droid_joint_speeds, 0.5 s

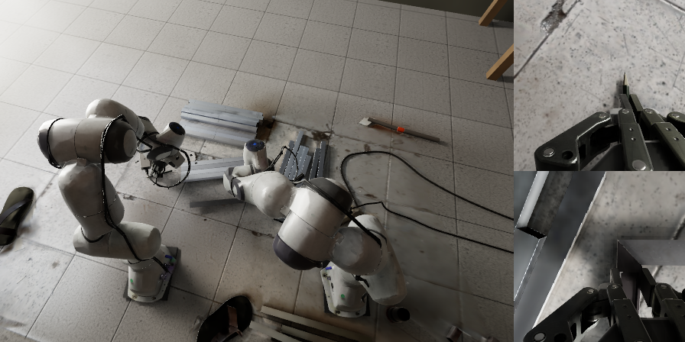R joints -76 -34 127 -130 48 138 3, 325 -9 23, -9 -2 -100, -18 98 0, 24. L joints -1 16 1 -144 48 137 27, 388 480 17, -20 51 -84, 93 36 0, 6. Camera -194 -45 1180, 48 3 -88, 7 -100 0

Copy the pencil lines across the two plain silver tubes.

[-0.01, 0.01, 0.01, 0.00, 0.00, 0.00, 0.00, 1.00, 0.00, -0.01, 0.00, 0.00, 0.00, 0.00, 0.00, 0.97]
